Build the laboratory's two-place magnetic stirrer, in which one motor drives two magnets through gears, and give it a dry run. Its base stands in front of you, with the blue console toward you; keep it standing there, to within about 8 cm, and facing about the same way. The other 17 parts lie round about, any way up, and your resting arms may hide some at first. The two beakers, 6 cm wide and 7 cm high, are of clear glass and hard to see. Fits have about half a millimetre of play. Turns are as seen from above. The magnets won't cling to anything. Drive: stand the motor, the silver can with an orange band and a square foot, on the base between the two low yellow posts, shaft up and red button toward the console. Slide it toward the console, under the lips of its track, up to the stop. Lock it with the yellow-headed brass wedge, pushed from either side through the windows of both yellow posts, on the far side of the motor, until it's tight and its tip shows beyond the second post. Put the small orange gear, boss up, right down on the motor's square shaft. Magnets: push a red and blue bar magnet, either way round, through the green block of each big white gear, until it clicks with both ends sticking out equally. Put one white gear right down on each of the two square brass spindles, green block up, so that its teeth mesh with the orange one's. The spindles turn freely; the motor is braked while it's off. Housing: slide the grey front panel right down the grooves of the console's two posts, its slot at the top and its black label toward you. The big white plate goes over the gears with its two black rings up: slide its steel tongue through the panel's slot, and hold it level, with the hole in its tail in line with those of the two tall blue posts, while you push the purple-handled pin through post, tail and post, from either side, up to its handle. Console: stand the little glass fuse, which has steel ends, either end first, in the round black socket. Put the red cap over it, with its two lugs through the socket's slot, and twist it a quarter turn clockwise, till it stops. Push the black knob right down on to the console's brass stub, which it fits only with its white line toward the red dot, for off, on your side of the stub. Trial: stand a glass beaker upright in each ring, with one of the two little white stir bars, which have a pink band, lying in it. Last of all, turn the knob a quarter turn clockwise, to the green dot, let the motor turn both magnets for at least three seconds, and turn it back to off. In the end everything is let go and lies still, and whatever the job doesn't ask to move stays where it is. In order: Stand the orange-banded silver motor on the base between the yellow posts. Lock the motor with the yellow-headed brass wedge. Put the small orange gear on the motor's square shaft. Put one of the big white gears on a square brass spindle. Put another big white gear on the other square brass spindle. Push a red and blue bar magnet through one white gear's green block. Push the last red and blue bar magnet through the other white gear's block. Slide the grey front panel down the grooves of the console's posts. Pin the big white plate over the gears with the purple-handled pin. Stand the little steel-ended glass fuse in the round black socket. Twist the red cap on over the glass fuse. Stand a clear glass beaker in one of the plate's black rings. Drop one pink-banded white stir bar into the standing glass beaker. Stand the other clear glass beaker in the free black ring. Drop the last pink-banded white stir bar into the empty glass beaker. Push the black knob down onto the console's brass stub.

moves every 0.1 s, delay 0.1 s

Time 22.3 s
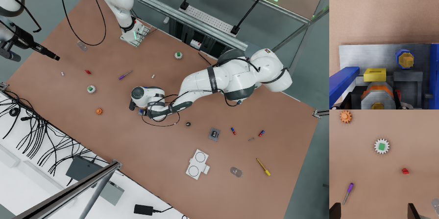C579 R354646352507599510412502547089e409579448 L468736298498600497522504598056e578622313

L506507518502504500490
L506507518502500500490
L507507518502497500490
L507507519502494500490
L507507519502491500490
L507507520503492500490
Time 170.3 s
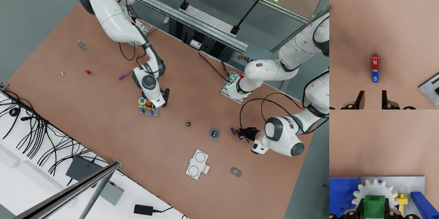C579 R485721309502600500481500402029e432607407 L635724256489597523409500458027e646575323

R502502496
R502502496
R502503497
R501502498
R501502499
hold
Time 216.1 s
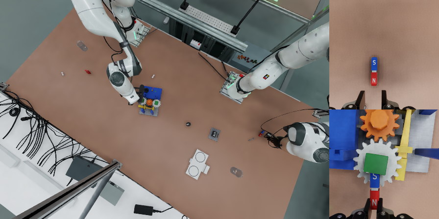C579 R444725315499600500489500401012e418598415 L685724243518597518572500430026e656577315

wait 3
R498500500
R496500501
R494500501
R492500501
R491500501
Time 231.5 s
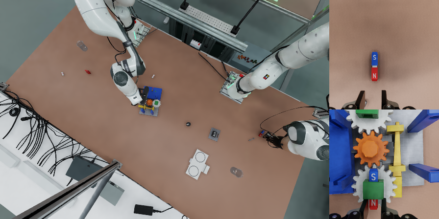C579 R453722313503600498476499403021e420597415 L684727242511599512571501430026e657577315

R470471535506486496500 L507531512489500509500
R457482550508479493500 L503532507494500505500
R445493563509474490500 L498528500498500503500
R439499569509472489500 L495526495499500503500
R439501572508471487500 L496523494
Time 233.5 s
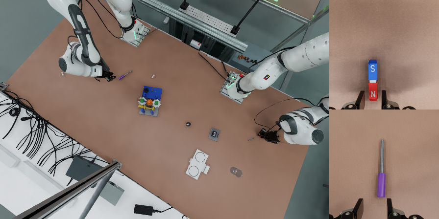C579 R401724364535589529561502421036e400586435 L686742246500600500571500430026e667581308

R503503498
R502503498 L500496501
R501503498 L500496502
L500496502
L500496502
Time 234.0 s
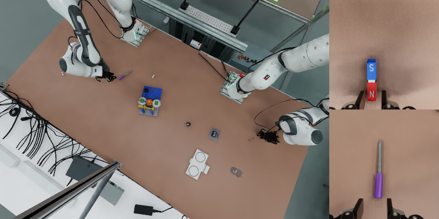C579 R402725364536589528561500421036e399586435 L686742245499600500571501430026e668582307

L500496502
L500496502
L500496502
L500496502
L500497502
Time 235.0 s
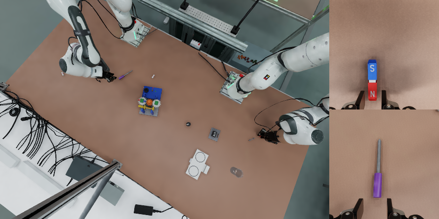C579 R402725363536589528561500421036e399587435 L686741246500600500571500430026e667581308

hold
hold
L500500499500500500474
L500500499500500500474
L500500499500500500475
L500500499500500500489
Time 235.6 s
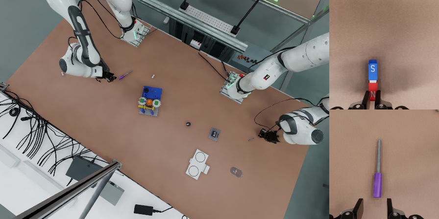C579 R402725363536589528561500421036e399587435 L686741246500600500571500430011e666581309

L500500499500500500489
L500500499500500500489
L500500499
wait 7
L500488500
L500476500
L497457500500506501490
L495442501500512501490
L483435500499525500490
L472435499499535499490
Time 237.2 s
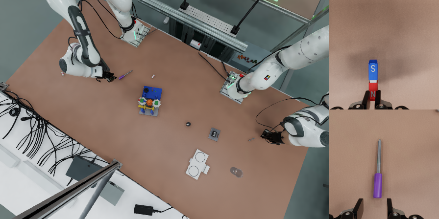C579 R402725363536589528561500421036e399587435 L684731244499600501567502426011e659577315

L451451494498543499490
L434468490498547500490
L421486490498549501490
L415498493499551502490
L414503498500551503490
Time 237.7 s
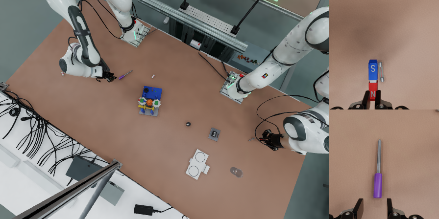C579 R402725363536589528561500421036e399587435 L664715241502600501517500402011e641574330

L415503501500551503490
L416502507500551503490
L416501511500551503490
L417500517500551503490
L418499521500551503490
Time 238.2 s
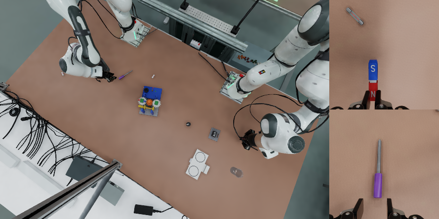C579 R402725363536589528561500421036e399587435 L631716242503600501453502412011e637574333

L420498527500551503490
L421497531500551503490
L424497537500551503490
L426496541501551503490
L429496547501551503490
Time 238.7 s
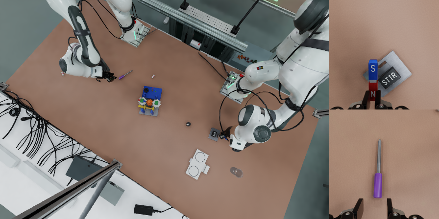C579 R402725363536589528561500421036e399587435 L600717254502600500409502459011e635575337

L432496551501551503490
L435496555501552503490
L438496558501552503490
L438496557501551503490
L436496555501551503490
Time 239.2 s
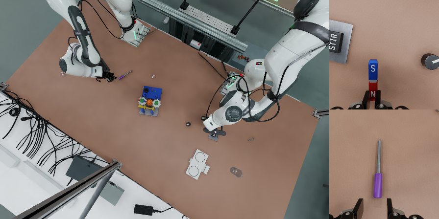C579 R402725363536589528561500421036e399587435 L575717275502600499403502524011e634575343

L429496545502551502490
L423498536502552502490
L416501530504552501490
L409506528507552501490
L404509529510552501490
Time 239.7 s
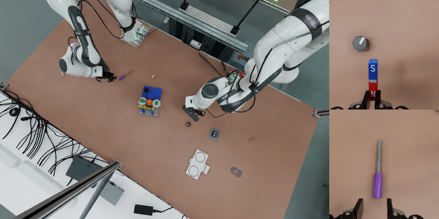C579 R402725363536589528561500421036e399587435 L552713290503600491438509578011e632576341

L402512530511552501490
L403514531512550501490
L406515531511549500490
L421521524510539500490
L435526518509531499490
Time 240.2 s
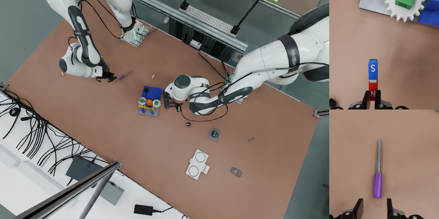C579 R402725363536589528561500421036e399587435 L521713301500600493497507600011e620582315

L454532511508519499490
L468534506507512500490
L477527503506507500490
L481519502505505501490
L483511502504504501490
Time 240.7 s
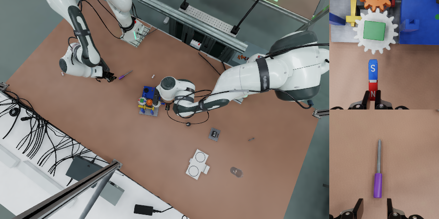C579 R402725363536589528561500421036e399587435 L508721304501600497515503599011e609592304

L484508502503504501490
L485507502503504501490
L486508503503503500490
L488509502504503500490
L490510502504503500490
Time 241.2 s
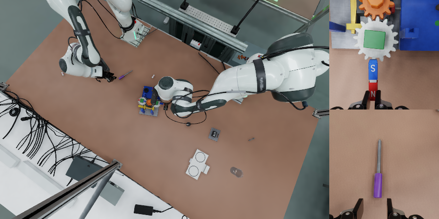C579 R402725363536589528561500421036e399587435 L505721305500600496517504599011e607593303

L491511502504503501490
L492512502504503501490
L492511502504503501490
L492510502504502501490
L493508501503502501490
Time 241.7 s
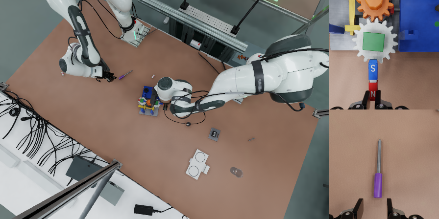C579 R402725363536589528561500421036e399587435 L504722305501600498518502598011e606594302

L495505501
L497501501
L499498501
L501496500
L502496500
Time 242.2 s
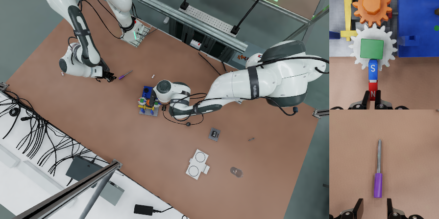C579 R402725363536589528561500421036e399587435 L502724305500600501519499598011e605597300

L502497499
L503497499
L503497499
L503497499
L503497499
L503497499
L503498499
L504499500
L504500501
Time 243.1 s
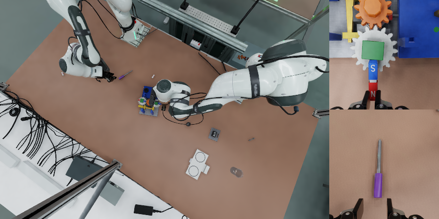C579 R402725363536589528561500421036e399587435 L502723305499600500519500598011e605597301

L503501501
L502501500
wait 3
L499501497501503500490
L498501494501508500490
L498501495501508500490
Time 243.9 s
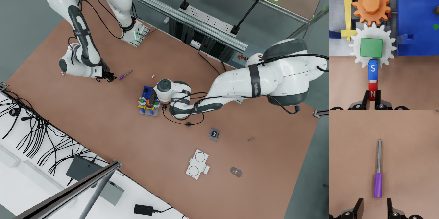C579 R402725363536589528561500421036e399587435 L503723305500600500521501598011e605596301

L497501496501505500490
L497501498501503500490
L497501499
L496501500
L496501500
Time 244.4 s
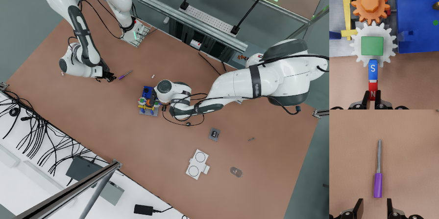C579 R402725363536589528561500421036e399587435 L503723304500600500524500597011e605596301

L496501500
L496501500
L497502500
L498502501
L498503502
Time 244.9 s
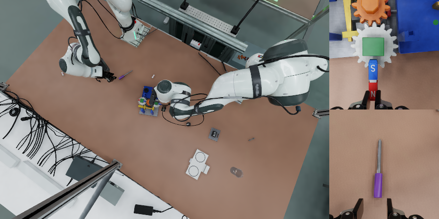C579 R402725363536589528561500421036e399587435 L503723303499600499526501597011e605596300

L498503502
L498502502
L499502502
hold
hold
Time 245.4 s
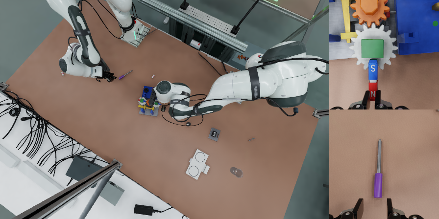C579 R402725363536589528561500421036e399587435 L502724304500600501526500597011e605597299

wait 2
L499499500
hold
L498499500
L498499500
L497500501
L497500501
L495501502
L493501503
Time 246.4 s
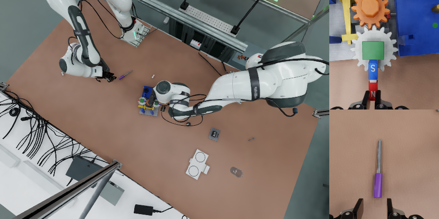C579 R402725363536589528561500421036e399587435 L501723304500600501526500597011e605598299

L492502504
L491502504
L490502505
L490502504
L489502504
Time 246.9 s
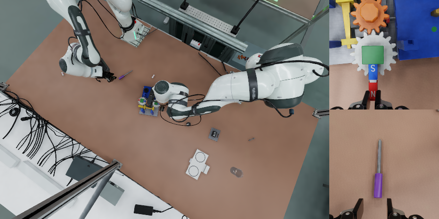C579 R402725363536589528561500421036e399587435 L500723304500600501527499596011e604599299

L489501503
L489501503
L488501504
L487502504
L486502505
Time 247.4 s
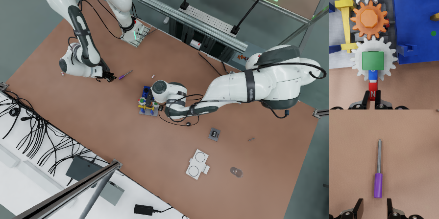C579 R402725363536589528561500421036e399587435 L498723305501600501527499596011e602600298

L485502505
L484502506
L484502506
L484502506
L485502506
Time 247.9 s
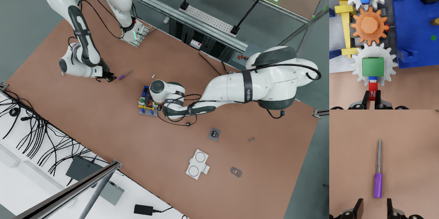C579 R402725363536589528561500421036e399587435 L496723305501600501528499596011e601602298

L485502505
L486502505
L487502505
L487502505499498502490
L489502505499498502490
